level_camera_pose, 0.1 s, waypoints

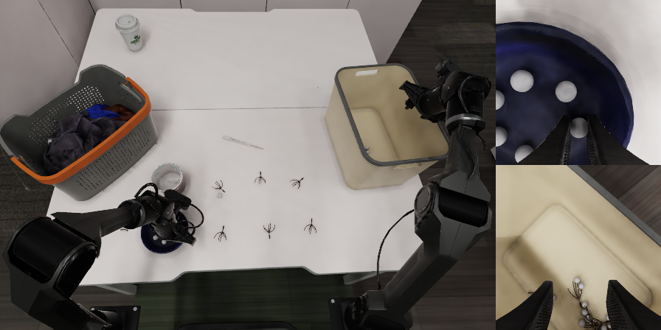R 481 611 513, 16 87 46, 77 18 -61, 39. L -186 843 224, -1 100 -2, 89 0 -46, 13. Camera 866, 3 88 48, 100 -3 0
R620653378516587546577518439039 L453711306499600498589500454013

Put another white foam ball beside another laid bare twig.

R620653378516587547577519438040 L454706307499600498588500453003
